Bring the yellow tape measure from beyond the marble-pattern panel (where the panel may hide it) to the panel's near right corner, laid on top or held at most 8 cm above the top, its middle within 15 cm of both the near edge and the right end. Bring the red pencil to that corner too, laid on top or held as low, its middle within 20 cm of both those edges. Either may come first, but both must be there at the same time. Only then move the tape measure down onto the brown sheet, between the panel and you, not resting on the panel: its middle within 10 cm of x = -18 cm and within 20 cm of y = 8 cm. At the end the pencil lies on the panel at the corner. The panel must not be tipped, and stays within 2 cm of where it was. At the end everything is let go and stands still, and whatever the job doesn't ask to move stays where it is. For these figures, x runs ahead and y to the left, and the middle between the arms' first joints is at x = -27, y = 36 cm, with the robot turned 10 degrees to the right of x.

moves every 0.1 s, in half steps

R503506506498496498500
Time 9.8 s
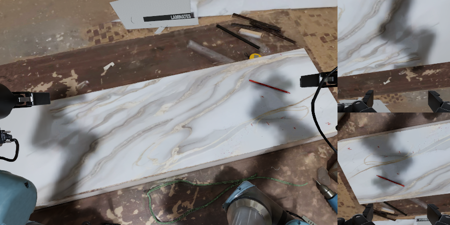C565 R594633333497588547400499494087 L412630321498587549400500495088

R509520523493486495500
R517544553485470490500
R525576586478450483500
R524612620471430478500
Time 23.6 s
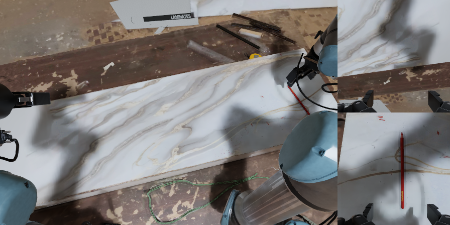C565 R620694373500600498407499464087 L412630321498587549400500495088

R481478677490512499500
R469484692488514498500
R453492700488514496500
R439502698488514496500
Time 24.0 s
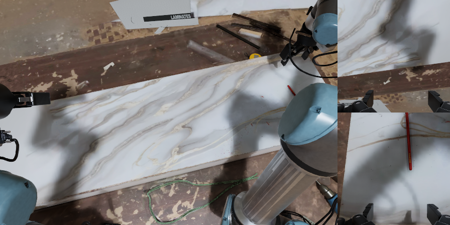C565 R617692395500600494405498469087 L412630321498587549400500495088

R429512688489514494500
R421520673489512494500
R417526652491512495500
R418528628491510495500
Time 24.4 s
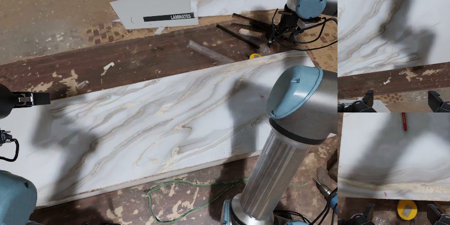C565 R609694417502599489403499474087 L412630321498587549400500495088

R428528601492508497500
R444522571494506497500
R462516545
R478510525
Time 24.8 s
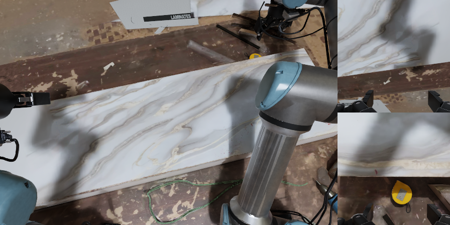C565 R602696426503599487403500477087 L412630321498587549400500495088

R488506513
R493504505
R496502503
hold
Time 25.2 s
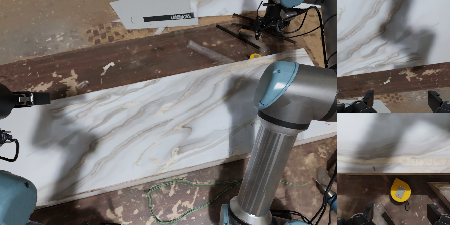C565 R600697428503599486403500478087 L412630321498587549400500495088

hold
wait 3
R502516498
R500558498504500501500
R497612492508500501500
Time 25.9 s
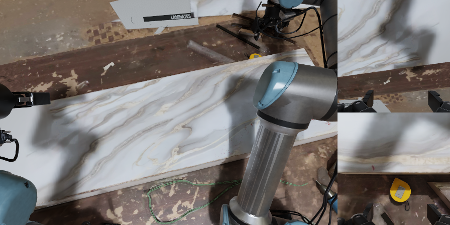C565 R600700428503599486403500478087 L412630321498587549400500495088

R492656483512498504500
R490670472514498504500
R488648468512498504500
R492604473508500501500
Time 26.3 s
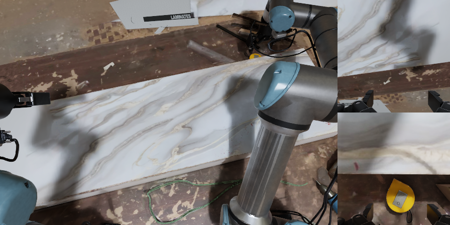C565 R599716426502600491403500477087 L412630321498587549400500495088

R494562481
R497532490
R499514496
R500504498
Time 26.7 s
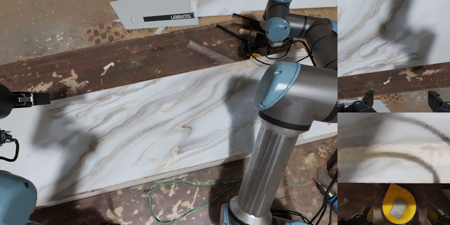C565 R599724424502600492403500477087 L412630321498587549400500495088

hold
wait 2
R500502500
R500508500
R500512500
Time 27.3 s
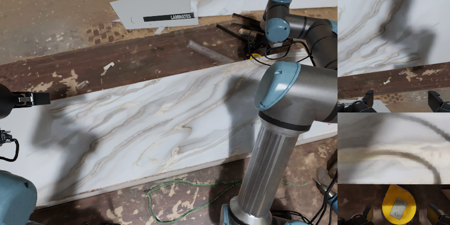C565 R599725424502600493403500477087 L412630321498587549400500495088

R500516500
R500518500
R500520500
R500520500
